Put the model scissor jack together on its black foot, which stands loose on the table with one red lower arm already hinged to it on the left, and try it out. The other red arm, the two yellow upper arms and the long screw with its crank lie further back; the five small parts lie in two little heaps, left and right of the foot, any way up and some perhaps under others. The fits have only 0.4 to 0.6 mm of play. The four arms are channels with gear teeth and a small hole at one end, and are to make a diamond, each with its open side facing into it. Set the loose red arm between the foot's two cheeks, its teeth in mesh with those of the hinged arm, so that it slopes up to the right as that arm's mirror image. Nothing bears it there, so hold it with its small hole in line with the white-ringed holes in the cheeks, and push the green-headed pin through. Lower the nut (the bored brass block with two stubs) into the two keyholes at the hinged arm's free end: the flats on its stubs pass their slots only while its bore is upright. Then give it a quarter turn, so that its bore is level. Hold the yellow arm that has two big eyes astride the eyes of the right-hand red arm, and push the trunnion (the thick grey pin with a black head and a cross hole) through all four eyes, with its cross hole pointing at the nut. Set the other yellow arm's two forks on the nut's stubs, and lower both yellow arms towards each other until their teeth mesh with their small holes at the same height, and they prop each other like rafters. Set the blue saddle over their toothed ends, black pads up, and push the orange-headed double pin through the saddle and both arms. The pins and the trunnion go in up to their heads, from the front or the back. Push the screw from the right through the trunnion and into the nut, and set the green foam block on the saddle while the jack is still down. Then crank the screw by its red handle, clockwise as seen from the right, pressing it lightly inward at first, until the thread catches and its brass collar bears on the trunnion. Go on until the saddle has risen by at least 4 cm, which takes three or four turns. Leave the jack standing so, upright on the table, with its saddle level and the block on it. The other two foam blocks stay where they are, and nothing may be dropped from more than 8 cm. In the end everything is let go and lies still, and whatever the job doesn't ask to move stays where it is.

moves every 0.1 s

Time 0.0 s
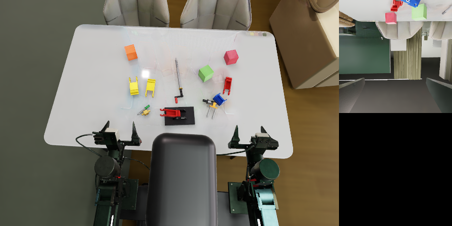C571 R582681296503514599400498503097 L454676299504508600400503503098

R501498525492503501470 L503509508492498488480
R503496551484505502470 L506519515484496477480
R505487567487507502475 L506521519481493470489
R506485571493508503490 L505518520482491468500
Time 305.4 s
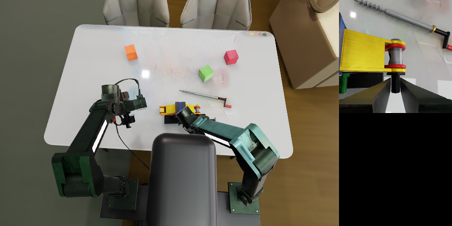C571 R536723320521584550597475501020 L456704324520591537475468591063

R499500501500499500512
hold
hold
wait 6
R498487491500501500500
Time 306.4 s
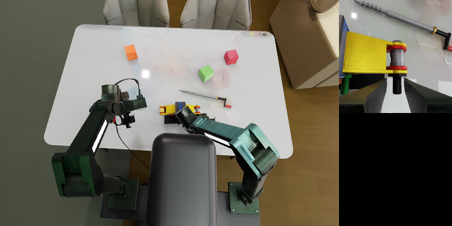C571 R536723320521584550597475501026 L456704324520591537475468591063

R495473484499503501500
R502471492497515508500
R512479504495527514500
R522489514493534518500
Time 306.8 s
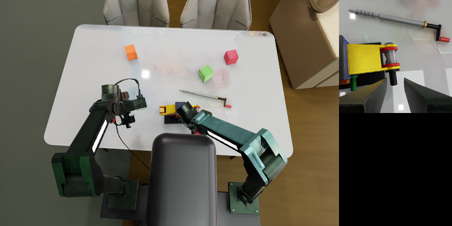C571 R537714319520588543598486483026 L456704324520591537475468591063

R523493518493535519500
R525498521493535519500
R526500523493535519500
R527502525493535520500
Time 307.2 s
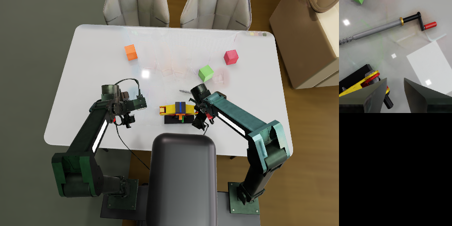C571 R547713328515595527582504443026 L456704324520591537475468591063

R528503527493535520500
R528506527493534520500
R527508527493534520500
R525510526493534521500
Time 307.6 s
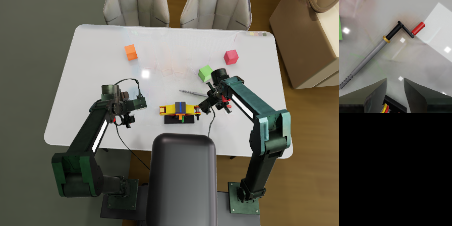C571 R558715338503599517553513416026 L456704324520591537475468591063

R524512525492535521500
R521516523492535521500
R519518522493535520500
R515521519493535521500
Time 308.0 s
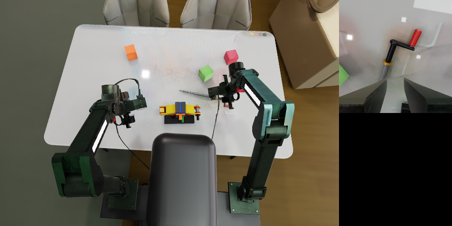C571 R569723348482598510504511401026 L456704324520591537475468591063

R514522519493535521500
R507514513496523514500
R500504508499510507500
R495496505501502503500
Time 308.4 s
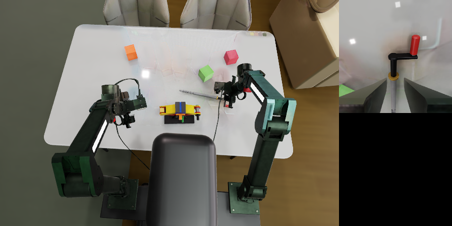C571 R573728350472596510478504402026 L456704324520591537475468591063

R495497504
R497498503
R498498503
R499499501
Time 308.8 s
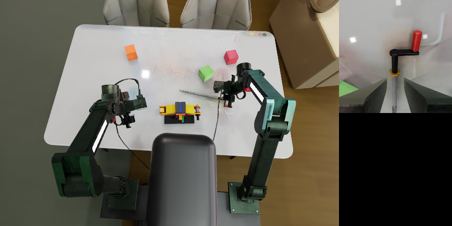C571 R571727351471595510478504403026 L456704324520591537475468591063

hold
hold
hold
R499509501
R498515502
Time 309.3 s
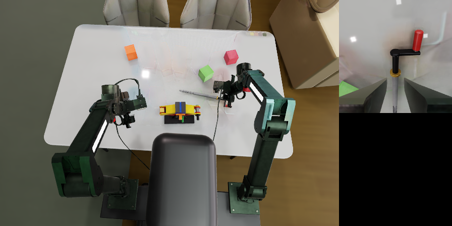C571 R571729352470595511478504403026 L456704324520591537475468591063

R498518501500501501500
R498515500
R498510500
R498508500
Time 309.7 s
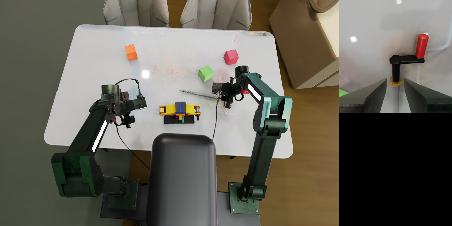C571 R571733352470595511477504403026 L456704324520591537475468591063

R498508499
R498509499
R498510499
R498510499
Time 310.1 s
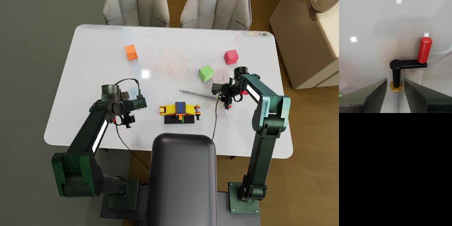C571 R571736353470595512476504403026 L456704324520591537475468591063

R498507499
R499503498
R499501498
R499501498
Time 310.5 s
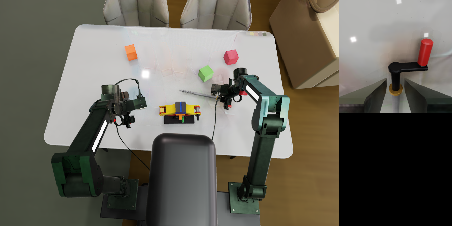C571 R570738352470595511477504403026 L456704324520591537475468591063

hold
hold
R499500499499500500474
R500500500499500500474
R500500500500500500486
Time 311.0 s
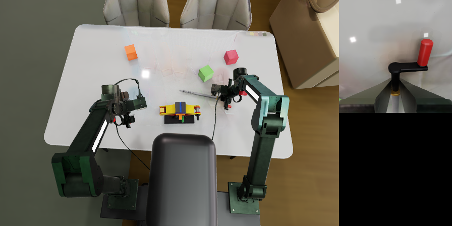C571 R570738352470595511477504403012 L456704324520591537475468591063

R500500501500500500489
R500500500500500500489
R500500499500500500489
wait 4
R500486500
R500473500
R513468504498497501490
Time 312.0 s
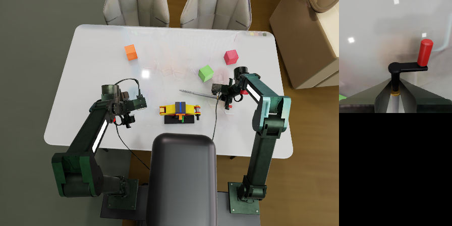C571 R571733352470595509477502403012 L456704324520591537475468591063

R525471509497493502490
R527482506496493502490
R528493489494492502490
R527496479494491502490
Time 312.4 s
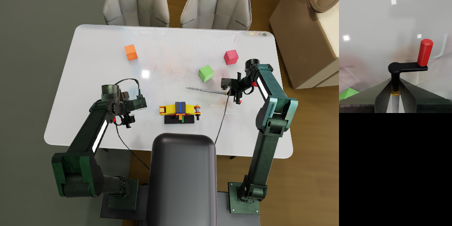C571 R580727354468595505483499402012 L456704324520591537475468591063

R528496478495491503490
R529496476496493503490
R525497473497493503490
R520497471497493503490
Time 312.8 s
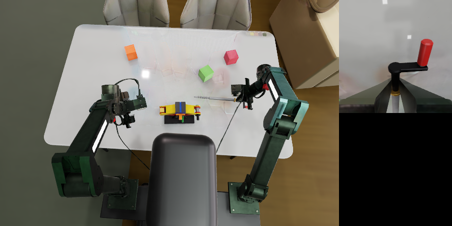C571 R591727343465594495492492401012 L456704324520591537475468591063

R513495482499494502490
R509496484499495501490
R507496483499496501490
R507496484498496501490
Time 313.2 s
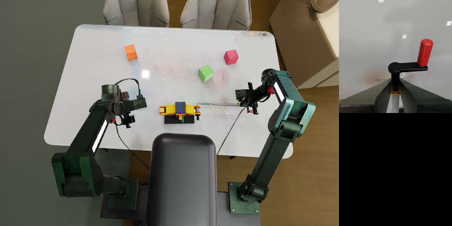C571 R595726337464593491497490401012 L456704324520591537475468591063

R509497487
R506497488
R505497489499498500490
R505497492
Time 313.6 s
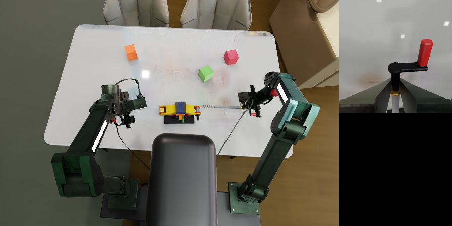C571 R597726333463592490498489401012 L456704324520591537475468591063

R505498491499497500490
R504497490499496501490
R503497489498496501490
R502497492498497500490
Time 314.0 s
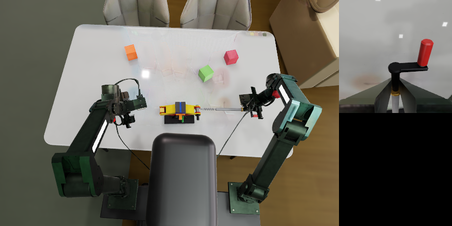C571 R598726331463592488501488401012 L456704324520591537475468591063

R502497496
R501497497
R501497497
R501497498
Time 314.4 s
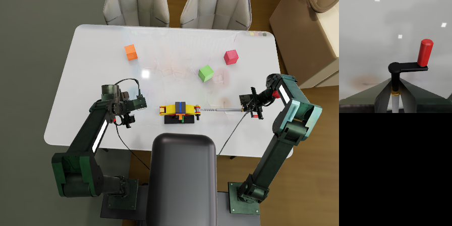C571 R598726331463592488501488401012 L456704324520591537475468591063

R501497498
R501497498
R501498499
hold
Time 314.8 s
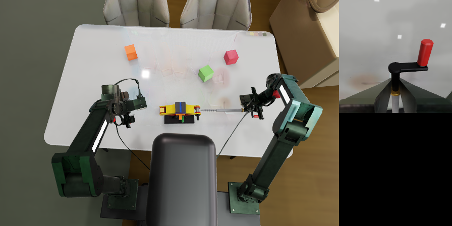C571 R598725330463592487502487401012 L456704324520591537475468591063

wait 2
R499500501
R498500501
R497500501
R496500500
R494500500
R492500501
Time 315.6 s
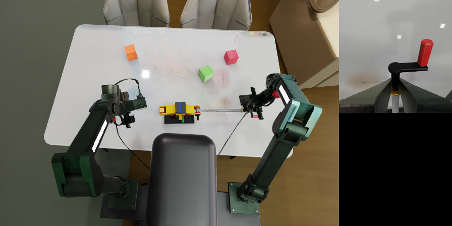C571 R597725330464592487503487401012 L456704324520591537475468591063

R491500501
R491500501
R491501501
R490501501
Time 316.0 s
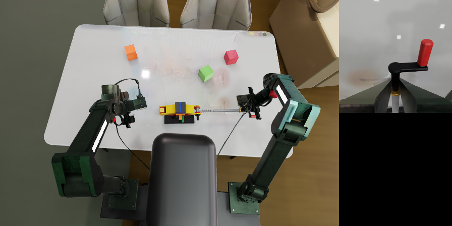C571 R594725330464592487503487401012 L456704324520591537475468591063

R490500501
R490500502
R490500502
R490501501
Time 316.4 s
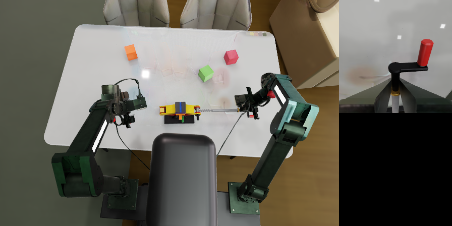C571 R592725330464593487503487401012 L456704324520591537475468591063

R489501500
R487501501
R485501501
R487501501
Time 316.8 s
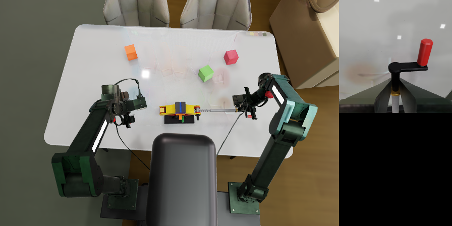C571 R590725330465593487503487401012 L456704324520591537475468591063

R491500501
R491501501
R491501501
R491501501
R491501502
R492501502
